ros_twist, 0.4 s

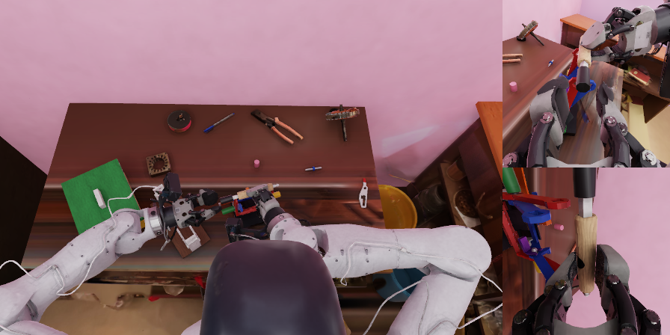R 439 -13 233, 77 40 -50, 47 16 87, 21. L 410 95 228, 31 -95 2, -92 -29 27, 30. Camera 78 14 1111, 45 -2 -90, -1 -100 1

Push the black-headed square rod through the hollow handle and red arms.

right_twist: {linear: {x: 0.000, y: 0.000, z: 0.000}, angular: {x: 0.00, y: 0.00, z: 0.00}}
right_gripper: {position: 0.000}
left_twist: {linear: {x: 0.010, y: -0.031, z: 0.001}, angular: {x: 0.00, y: 0.00, z: 0.00}}
left_gripper: {position: 0.031}
